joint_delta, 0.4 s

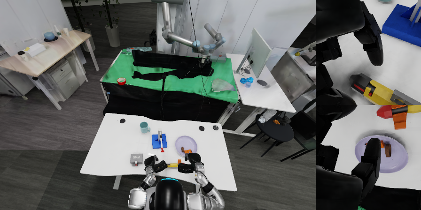R joints -5 -55 17 -39 -42 38 37, 250 -164 153, -7 17 -98, 95 31 -2, 46, tips -11 55 133, -10 112 130, -48 45 62. L joints -2 7 -33 -8 47 51 -2, 264 50 42, 3 -43 -90, -100 -8 1, 57, tips 3 -53 133, 2 -120 133, -40 -46 63. Camera -86 56 1163, 66 2 -75, 5 -100 2

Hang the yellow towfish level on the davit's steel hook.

R500500500500500500500506t500501500i500500500 L490478502524484488506498
